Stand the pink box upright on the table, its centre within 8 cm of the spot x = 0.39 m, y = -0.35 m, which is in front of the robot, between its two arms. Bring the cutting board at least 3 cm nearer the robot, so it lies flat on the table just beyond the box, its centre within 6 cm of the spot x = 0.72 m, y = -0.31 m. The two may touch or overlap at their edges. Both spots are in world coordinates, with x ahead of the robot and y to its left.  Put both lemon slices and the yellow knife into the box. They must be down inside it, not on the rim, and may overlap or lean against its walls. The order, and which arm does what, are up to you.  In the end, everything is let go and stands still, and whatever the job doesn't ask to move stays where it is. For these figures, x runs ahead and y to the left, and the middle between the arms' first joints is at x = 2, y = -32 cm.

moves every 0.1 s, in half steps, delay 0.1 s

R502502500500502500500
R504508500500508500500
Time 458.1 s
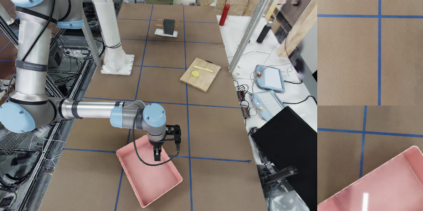C555 R502694318505600497500496400087 L521694736502600496494496400087

R508516500500518502500
R516528500500528502500
R522538499500540504500
R526548499502550504500
R530558499500560506500
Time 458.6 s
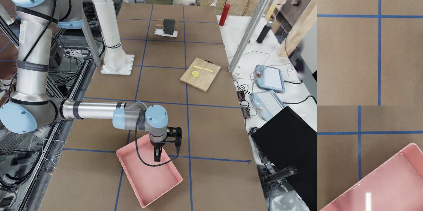C555 R503698318503600496487497401087 L521694736502600496494496400087

R534564499500568506500
R534570501500572506500
R536574503498576506500
R534578505498578506500
R534578505496578506500
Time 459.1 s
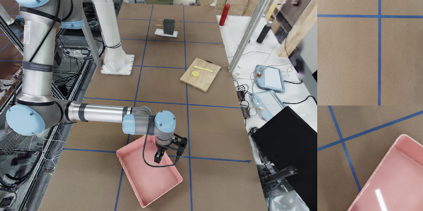C555 R508708318498600496453496412087 L521694736502600496494496400087

R530576507496576506500
R528572507496572504500
R524566507496564504500
R520558508496556504500
R516548508496546502500
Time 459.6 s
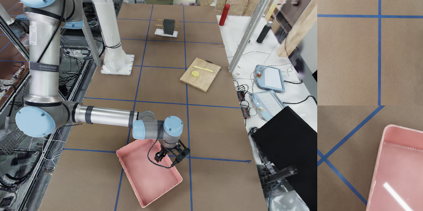C555 R512717319494600496426493433087 L521694736502600496494496400087

R512534506498534502500
R508522504498522502500
R506512502498512500500
R504506502500506500500
R502504502
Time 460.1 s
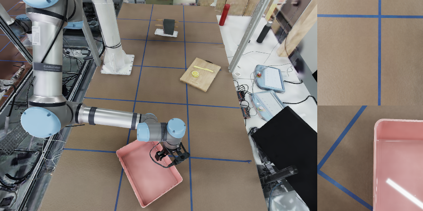C555 R514722320493600496416491447087 L521694736502600496494496400087

hold
hold
hold
hold
hold
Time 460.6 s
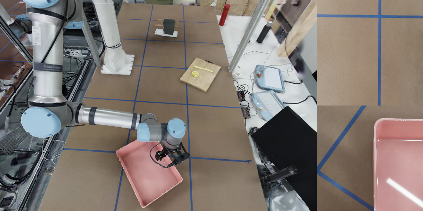C555 R514723320493600496415492448087 L521694736502600496494496400087

R498510504500500500460
R494520508500500500460
R492532510500500500460
R488540512
R486544512498500500465
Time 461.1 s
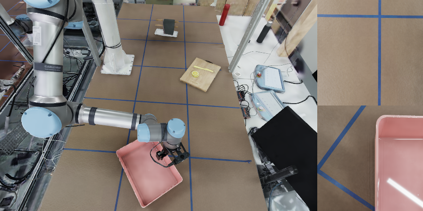C555 R514725321493600496415492447059 L521694736502600496494496400087

R484544514498500500480
R484546514498500500492
R488534510500500502460
R490524506500500502460
R494514502500500502460
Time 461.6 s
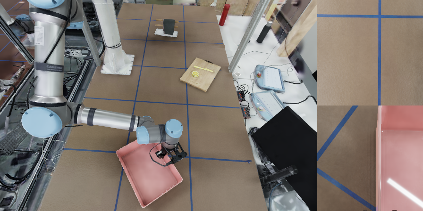C555 R512731324493600495416491447039 L521694736502600496494496400087

R496508500500500500460
R496504500500500500473
R498502500500500500488
R496502498500500500495
R496500498500500500495
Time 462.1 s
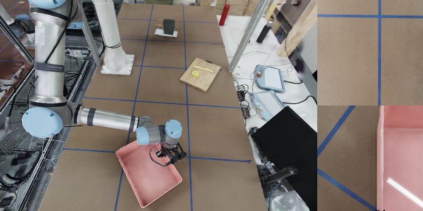C555 R512732324493600496416491447005 L521694736502600496494496400087

R496500498500500500495
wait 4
R498472502
R498444508
R501414542
R506390578
R509384614
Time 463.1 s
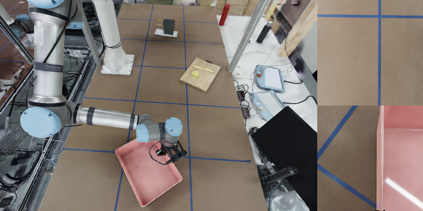C555 R512727325493600496416491447005 L521694736502600496494496400087

R509384640
R507412614
R507414624
R509414632
R512406646
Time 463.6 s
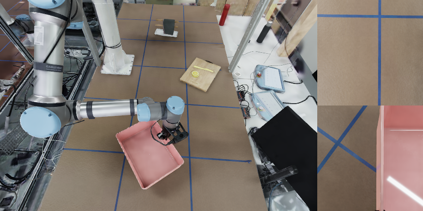C555 R513712343493600496416491447005 L521694736502600496494496400087

R509424618
R509420624
R506442590
R504460564
R503476538
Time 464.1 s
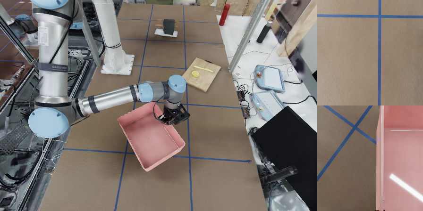C555 R515700362493600496416491447005 L521694736502600496494496400087

R500486518
R500492508
R500496504
hold
hold
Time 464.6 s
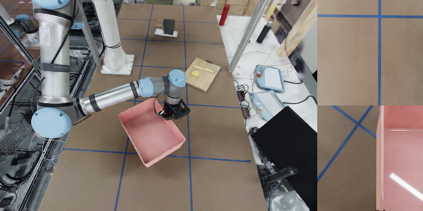C555 R515698365493600496416491447005 L521694736502600496494496400087

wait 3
R504502502
R514508516498504500495
R533516537498508500495
R554526567496512500495
R572536600496518500495
R589548636494522500495
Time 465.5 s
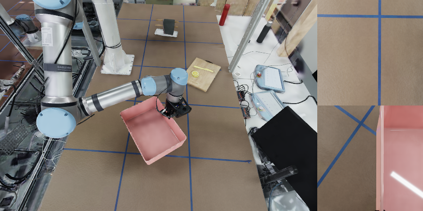C555 R519700370493600495414491450005 L521694736502600496494496400087

R600558674494526500495
R605566712494530500495
R604572748494534498495
R577556702496526498495
R570560726496528498495
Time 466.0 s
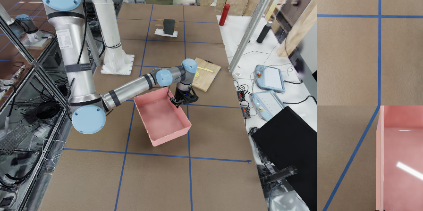C555 R534709399492599493407490464005 L521694736502600496494496400087

R556560753498530498495
R541548707498524498495
R532552743500528498495
R519552774502532498495
R509540724502526498495
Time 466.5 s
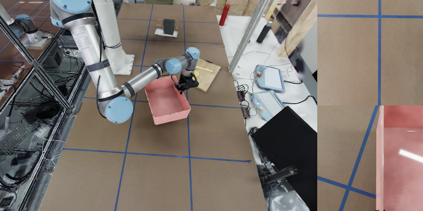C555 R541716429492599493404490475005 L521694736502600496494496400087

R498540756502530498495
R481536777504532498495
R481528723502526498495
R466524745504528500495
R452520751504528500495
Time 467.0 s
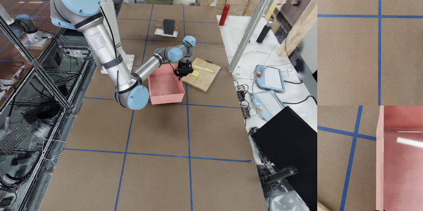C555 R541722470492600495401492492005 L521694736502600496494496400087

R459514699504522500495
R449510707506522500495
R443506701506522500495
R439502696506522502495
R442498675504520502495
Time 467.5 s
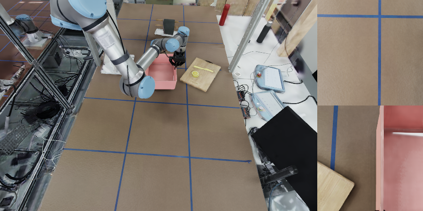C555 R533724502492600499400492504005 L521694736502600496494496400087

R453498635504516502495
R468498589502510502495
R481500550502506502495
R489500526
R494500514
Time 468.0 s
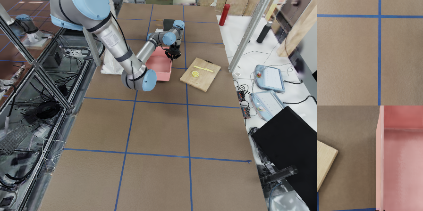C555 R528724517491600501401491510005 L521694736502600496494496400087

R496500508
R498500504
hold
hold
hold
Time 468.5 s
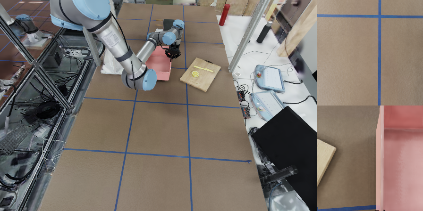C555 R527724518491600501401491510005 L521694736502600496494496400087

hold
R500512500
R500524500
R500536500
R500544498
R502548496
R500542494
R500532494
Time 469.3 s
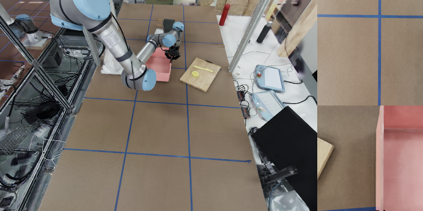C555 R527728519491600501401491510005 L521694736502600496494496400087

R500522494498500498537
R500514494498500498537
R500510496498500498537
R500508496498500500537
R500506496500502500526
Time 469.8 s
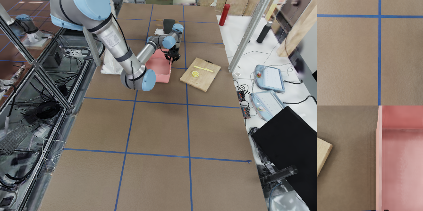C555 R527731519491600501401491510031 L521694736502600496494496400087

R500504496500502500511
R500502496
hold
hold
hold
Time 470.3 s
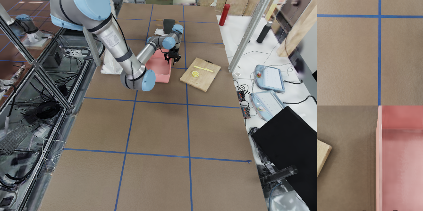C555 R527732518491600501401491511042 L521694736502600496494496400087

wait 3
R504458502
R506420502
R528388501
R546368505
R576372506500482498500
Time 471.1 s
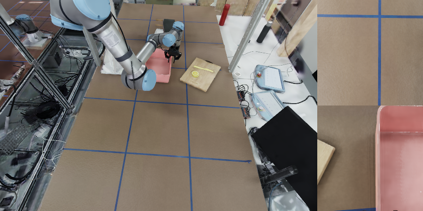C555 R528725518491600501401491511042 L521694736502600496494496400087

R598380508500466498500
R584412506500466498500
R562444502500474498500
R538468501500484498500
R520484502500492500500
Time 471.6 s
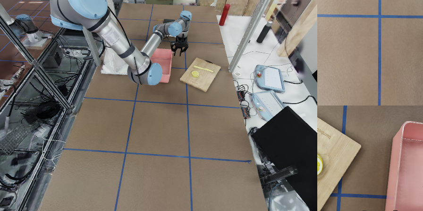C555 R540709519492600500400492498042 L521694736502600496494496400087

R510492502
R506496502
hold
hold
hold
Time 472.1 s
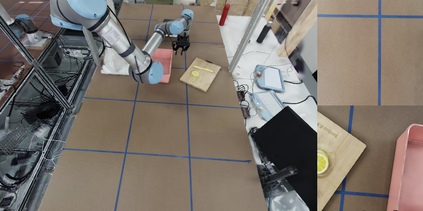C555 R541708519492600500400492496042 L521694736502600496494496400087

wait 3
R502504500500498498500
R514512506500492498500
R530524511500480496500
R552540519500468496500
R575552528502454494500
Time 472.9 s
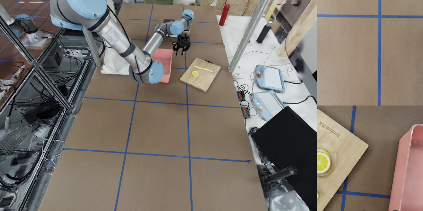C555 R544710520493600500401493492042 L521694736502600496494496400087

R593564532502442492500
R609574533502432492500
R621582531500424490500
R625588527500418490500
R627590521498414490500
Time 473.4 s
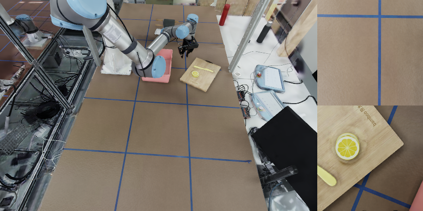C555 R558720525497600499408497460042 L521694736502600496494496400087

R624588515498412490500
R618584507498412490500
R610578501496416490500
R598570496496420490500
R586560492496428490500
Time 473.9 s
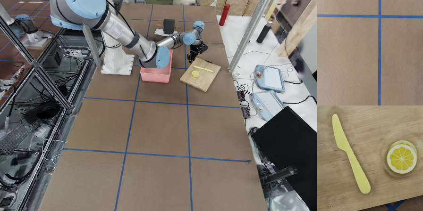C555 R576734526503600497435500424042 L521694736502600496494496400087

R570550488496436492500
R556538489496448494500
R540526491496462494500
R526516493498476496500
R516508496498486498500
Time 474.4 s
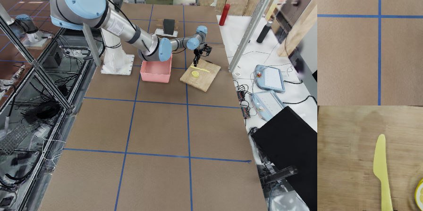C555 R584740525507600497457500410042 L521694736502600496494496400087

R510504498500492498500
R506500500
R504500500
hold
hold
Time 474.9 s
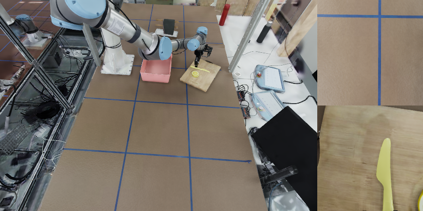C555 R586741525508600497461500408042 L521694736502600496494496400087

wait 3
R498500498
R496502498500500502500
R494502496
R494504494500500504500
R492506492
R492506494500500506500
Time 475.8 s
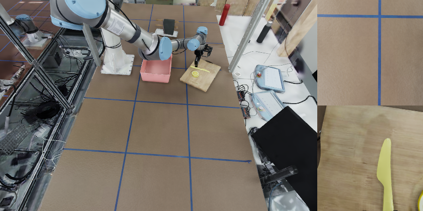C555 R585740525508600497462500408042 L521694736502600496494496400087

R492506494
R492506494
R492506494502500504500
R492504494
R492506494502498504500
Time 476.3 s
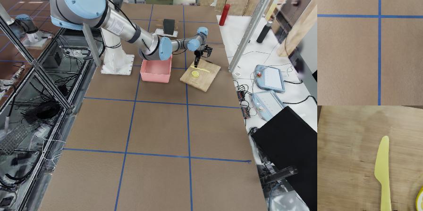C555 R584741524505600498461500408042 L521694736502600496494496400087

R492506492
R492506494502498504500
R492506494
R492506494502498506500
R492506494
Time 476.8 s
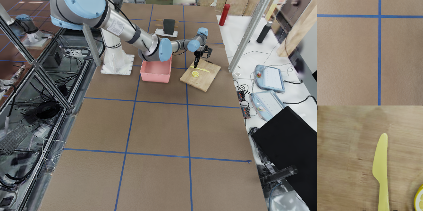C555 R583742523504600499462500407042 L521694736502600496494496400087

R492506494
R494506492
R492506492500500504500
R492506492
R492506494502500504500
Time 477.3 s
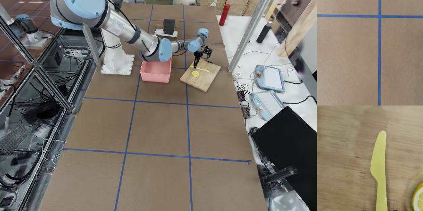C555 R582742523502600499463500407042 L521694736502600496494496400087

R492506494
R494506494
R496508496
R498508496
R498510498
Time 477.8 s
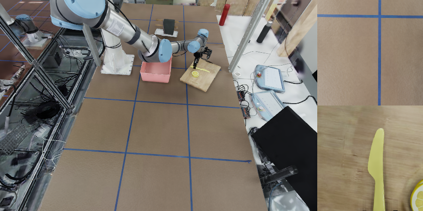C555 R582743522501600500463500407042 L521694736502600496494496400087

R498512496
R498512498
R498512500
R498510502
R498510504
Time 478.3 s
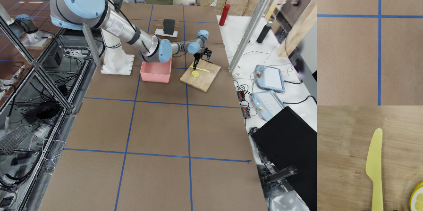C555 R582744521501600500462500407042 L521694736502600496494496400087

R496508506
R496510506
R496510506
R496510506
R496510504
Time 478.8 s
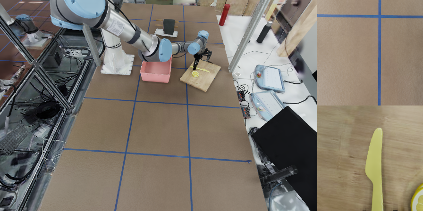C555 R582745521501600500462500407042 L521694736502600496494496400087

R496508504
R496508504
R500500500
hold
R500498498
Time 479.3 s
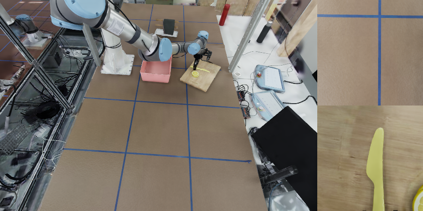C555 R582746522501600500463501407042 L521694736502600496494496400087

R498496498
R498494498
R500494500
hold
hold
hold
